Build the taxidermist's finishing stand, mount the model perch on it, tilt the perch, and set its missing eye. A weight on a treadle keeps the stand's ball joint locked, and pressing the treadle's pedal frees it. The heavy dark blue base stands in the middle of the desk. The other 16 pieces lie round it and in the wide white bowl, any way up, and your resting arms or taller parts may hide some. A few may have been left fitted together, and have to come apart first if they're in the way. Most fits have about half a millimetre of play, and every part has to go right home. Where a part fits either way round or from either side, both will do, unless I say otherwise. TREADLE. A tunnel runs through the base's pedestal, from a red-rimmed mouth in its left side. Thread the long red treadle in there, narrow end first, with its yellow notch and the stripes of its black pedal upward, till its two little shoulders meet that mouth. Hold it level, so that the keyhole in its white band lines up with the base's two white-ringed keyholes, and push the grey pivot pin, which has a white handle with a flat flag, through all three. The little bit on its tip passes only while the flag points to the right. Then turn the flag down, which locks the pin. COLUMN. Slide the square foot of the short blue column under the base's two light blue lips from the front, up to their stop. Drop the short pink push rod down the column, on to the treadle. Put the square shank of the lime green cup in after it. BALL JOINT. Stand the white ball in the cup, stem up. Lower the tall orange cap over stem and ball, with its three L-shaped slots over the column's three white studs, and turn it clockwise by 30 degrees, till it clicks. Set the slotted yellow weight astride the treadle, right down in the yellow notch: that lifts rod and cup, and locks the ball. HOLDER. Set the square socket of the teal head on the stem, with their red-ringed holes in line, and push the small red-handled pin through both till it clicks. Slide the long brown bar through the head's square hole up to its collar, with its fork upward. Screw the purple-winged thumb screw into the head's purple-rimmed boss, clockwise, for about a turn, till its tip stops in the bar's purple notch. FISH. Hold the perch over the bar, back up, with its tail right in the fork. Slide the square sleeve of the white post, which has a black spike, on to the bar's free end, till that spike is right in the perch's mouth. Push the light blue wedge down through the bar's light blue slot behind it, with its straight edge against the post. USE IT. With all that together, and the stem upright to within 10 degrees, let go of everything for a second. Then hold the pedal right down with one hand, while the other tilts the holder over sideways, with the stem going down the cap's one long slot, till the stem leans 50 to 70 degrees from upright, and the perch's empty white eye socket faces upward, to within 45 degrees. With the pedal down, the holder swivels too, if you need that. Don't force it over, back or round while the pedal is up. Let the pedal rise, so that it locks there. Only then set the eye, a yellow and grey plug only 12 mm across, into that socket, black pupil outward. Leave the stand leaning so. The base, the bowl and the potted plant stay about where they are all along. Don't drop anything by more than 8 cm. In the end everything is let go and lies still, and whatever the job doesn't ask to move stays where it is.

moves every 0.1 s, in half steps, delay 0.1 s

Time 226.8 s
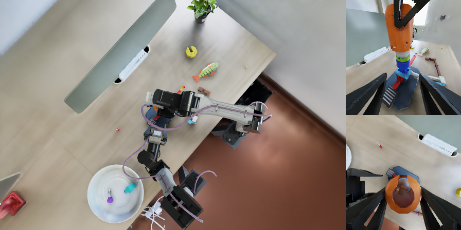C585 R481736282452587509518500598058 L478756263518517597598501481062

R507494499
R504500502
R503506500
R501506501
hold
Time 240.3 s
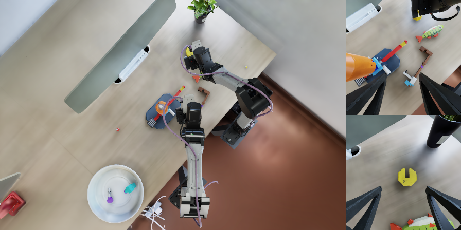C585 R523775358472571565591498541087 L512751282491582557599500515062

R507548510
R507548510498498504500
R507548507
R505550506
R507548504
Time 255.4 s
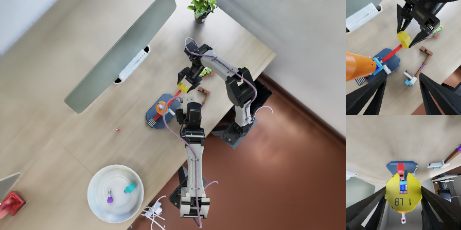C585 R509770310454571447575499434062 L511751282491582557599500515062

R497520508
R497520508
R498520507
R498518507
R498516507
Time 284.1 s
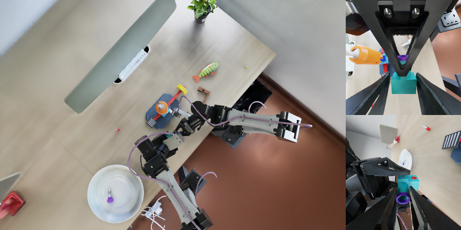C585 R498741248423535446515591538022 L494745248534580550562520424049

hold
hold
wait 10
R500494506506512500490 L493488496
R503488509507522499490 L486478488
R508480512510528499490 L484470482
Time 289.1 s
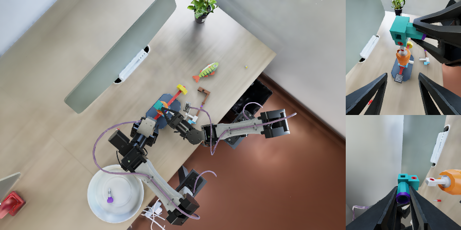C585 R485722277426504567509599505022 L472732263534564569590500456059

R504524507
R504528507
R504526507
R504518507
R504512507
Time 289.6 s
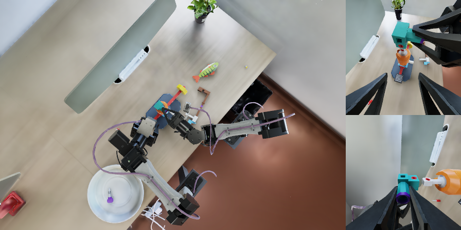C585 R485725277426503567508600505022 L472732263534564569590500456059

R504508507
R504510507
R504510507
R503510506
R503510506
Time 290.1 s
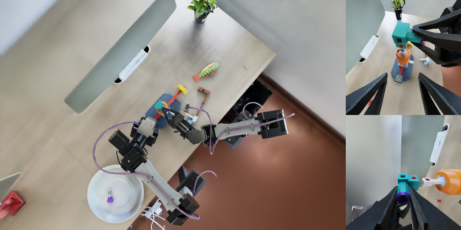C585 R485725277426503567507600504022 L472732263534564569590500456059

R503508503
R503508503
R501504501
hold
hold
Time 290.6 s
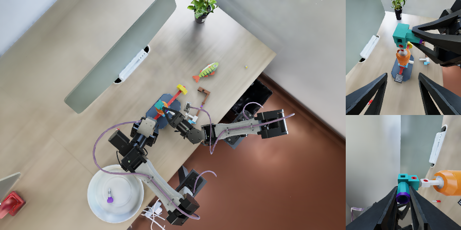C585 R486726278427503568508600503022 L472732263534564569590500456059

hold
R497508497503502497490
R497512494
R496514493504504499490
R500506494
R502504496
R502506496
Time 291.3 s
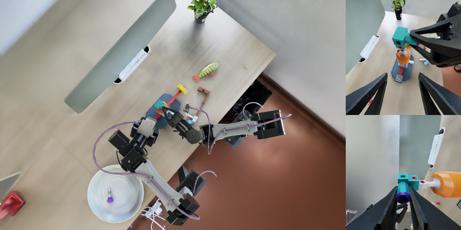C585 R485728279429503570508600504022 L472732263534564569590500456059

R502508496
R502508496
R500508494
R500508494
R500508494
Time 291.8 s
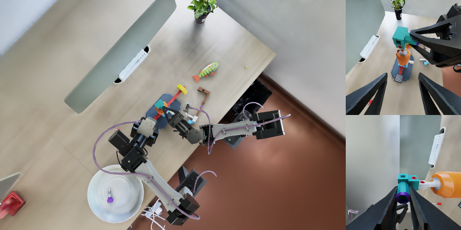C585 R486728279429502570506600504022 L472732263534564569590500456059

R500508494
R500508494
R500506494
R499506496
R499506496
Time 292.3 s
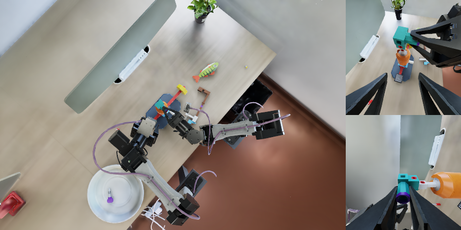C585 R486728278429502570507600505022 L472732263534564569590500456059

R499506499
R499506499
R499506499
R499506499
R499506499
R499504496
R499500496500498500490
R499498493
R499494493
R499494493
R499494496
R499486501498500507490
R500478503497500511490
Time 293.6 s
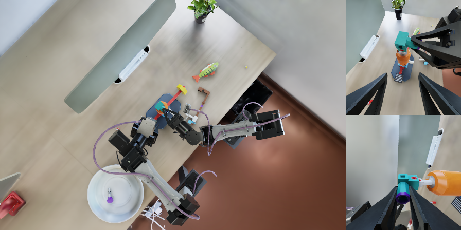C585 R486730277428504570512599506022 L472732263534564569590500456059

R500478503497500511490
R500476503497500511490
R500476503497500511490
R500476503497502511490
R500478503497502511490
R500478503497502511490
R499478501498500510490
R499482501498500507490
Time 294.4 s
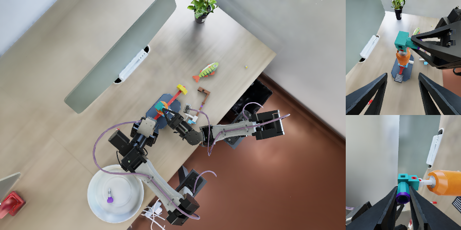C585 R486730277428503569510599506022 L472732263534564569590500456059

R499486501498500507490
R500488500
R500488500
R500492500
R500494500
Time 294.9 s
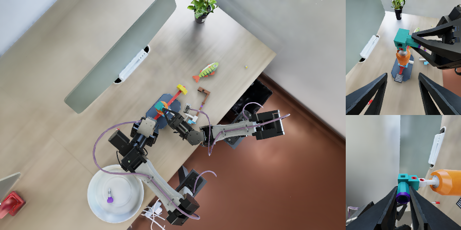C585 R486728277428502569507600505022 L472732263534564569590500456059

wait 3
R500506503
R500508503502500496490
R500512506
R501514504
R501514504
R501514504
R501514504
R501514504
R500514503
R501514501
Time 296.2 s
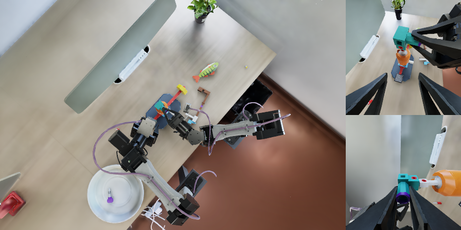C585 R486727277428501570506600505022 L472732263534564569590500456059

R500514500
R500514500
R500508500
R500508500
R500506500
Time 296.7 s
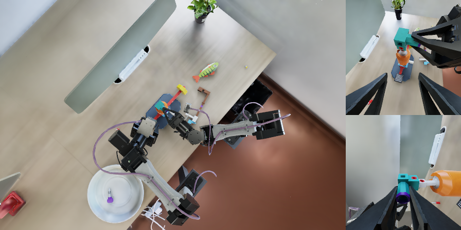C585 R486728277428501569507600505022 L472732263534564569590500456059

R499506501
R499504501
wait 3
R500508500
R500510497
R501516499
R503520500
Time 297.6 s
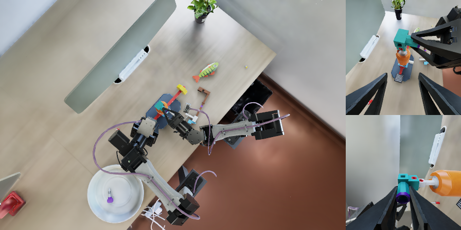C585 R486729277428501569506600505022 L472732263534564569590500456059

R501522501
R501526501
R501528501502502493490
R503534503500502492490
R503532503502502490490
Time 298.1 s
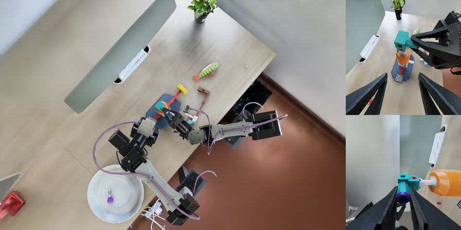C585 R486730278428499569504600505022 L472732263534564569590500456059

R503530500500502489490
R503530500502502487490
R501530501502500487490
R503530500502500487490
R503530500502500487490
R501530501502502487490
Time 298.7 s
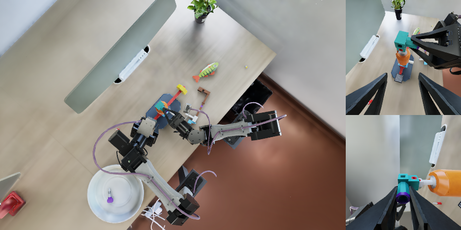C585 R486732278428500569505600505022 L472732263534564569590500456059

R500516500500500492490
R500508500
R500508500
R500506500500500497525
R500506500500500497525
R500504500500500497521
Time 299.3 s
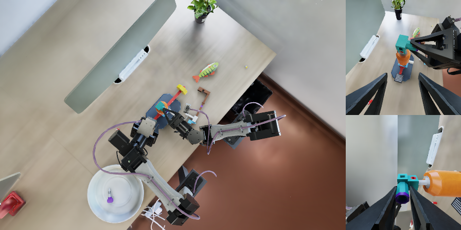C585 R486736278428504569512599506044 L472732263534564569590500456059

R500486500498500507500
R500486500498500507500
R500486500498500507500
R500486500498500507500
R500486500498500507500
R500486500498500507500
R500486500498500507500
R500486500500500506500
R500486500
R500486500
R500488500
R500488500
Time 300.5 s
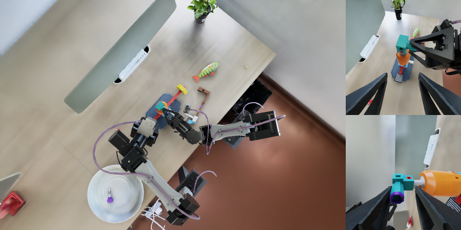C585 R486736278428504569511599506045 L472732263534564569590500456059

R500490500
R500492500
R500496500
hold
hold
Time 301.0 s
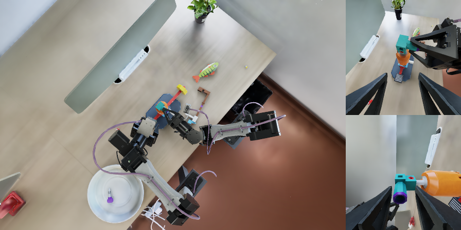C585 R486735278428503569509599505045 L472732263534564569590500456059

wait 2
R516500479 L480516499499492501500
R534500460 L462532500494482503500
R547488453503496494500 L441554501491472503487
R551484449509490486500 L427570498489464502487
R542490469512492483500 L431562499491468503493
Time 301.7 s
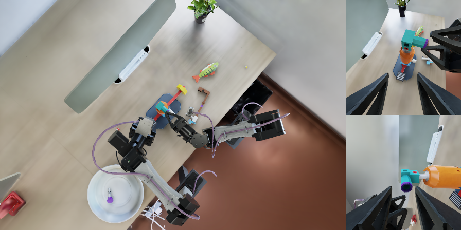C585 R491729271426500567505600506045 L467737262527567570593500464047

R523486487521488475500 L428564499491466503486
R504486499528484466500 L422568499491462503486
R497492500528482466500 L431568499491466503493
R487478498529476467494 L427572495491462503500
R482470495532470467494 L421574494491460503500
